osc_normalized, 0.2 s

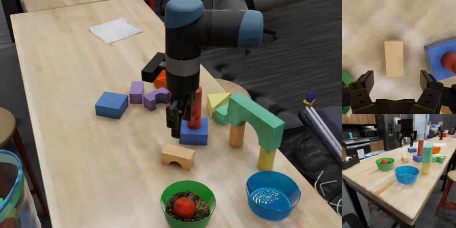R 571 -5 123, 0 0 -100, -54 -84 0, 64. Camera 740 744 729, -15 -79 -60, -98 19 0

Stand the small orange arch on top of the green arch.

[-0.001, -0.002, 0.000, 0.000, 0.000, -0.004, -0.50]
